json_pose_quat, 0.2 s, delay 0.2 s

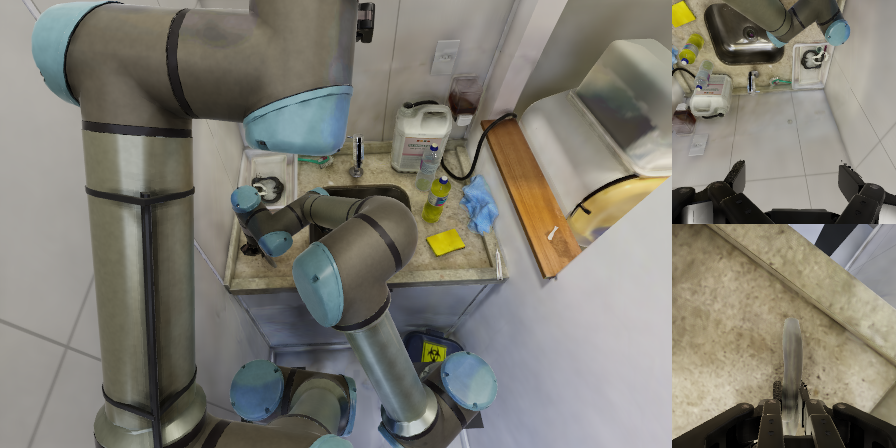R 451 282 35, 5 4 -100, -58 82 0, 17. L 367 68 789, 71 6 -71, 2 100 10, 88. Camera -123 48 1062, 55 -1 -84, -4 -100 -2
{"right": {"position": [0.451, 0.282, 0.035], "rotation": [0.029, -0.302, 0.953, 0.011], "gripper": 0.017}, "left": {"position": [0.367, 0.068, 0.789], "rotation": [0.381, 0.027, 0.923, 0.042], "gripper": 0.088}}

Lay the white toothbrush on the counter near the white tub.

{"right": {"position": [0.451, 0.282, 0.023], "gripper": 0.000}, "left": {"rotation": [0.381, 0.026, 0.923, 0.042]}}
